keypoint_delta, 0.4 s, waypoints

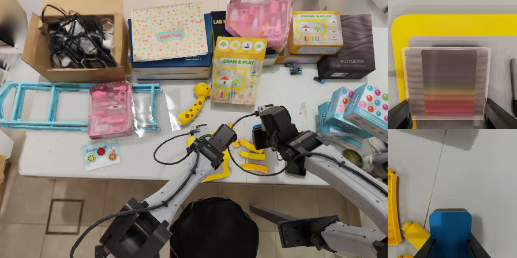R 232 712 174, -8 92 39, 98 -1 21, 23. L 31 758 107, -5 98 19, 98 1 22, 62. Camera 789, 0 97 25, 100 0 0

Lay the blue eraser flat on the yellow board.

R501500499509501501489501497 L500500500487499497514499503
